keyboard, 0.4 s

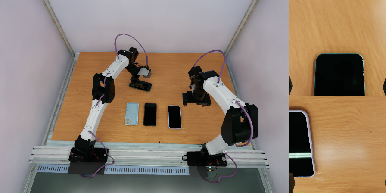R 266 802 448, 5 100 3, 100 -4 -4, 92. L -1 868 656, 60 79 -16, -32 5 -95, 92. Camera 928, 0 85 53, 100 0 0

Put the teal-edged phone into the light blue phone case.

L> a1 f1
